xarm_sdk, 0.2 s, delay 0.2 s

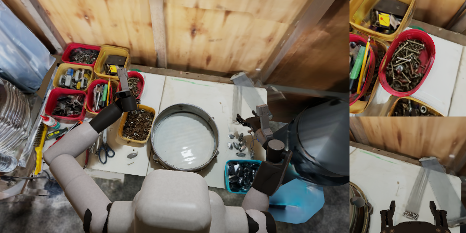R 468 -320 159, 80 22 -56, 26 -96 -1, 70. L 517 252 114, 36 10 -93, 29 -96 1, 4. Camera 57 19 1159, 36 1 -93, 5 -100 1
right.set_servo_cartesian([468.1, -319.9, 159.2, -179.4, -55.7, 14.9])
right.set_gripper_position(850)
left.set_servo_cartesian([516.6, 252.0, 113.9, 179.7, -22.1, 16.7])
left.set_gripper_position(51)

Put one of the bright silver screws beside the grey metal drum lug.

left.set_servo_cartesian([440.5, 235.1, 111.9, 180.1, -22.0, -6.6])
left.set_gripper_position(0)
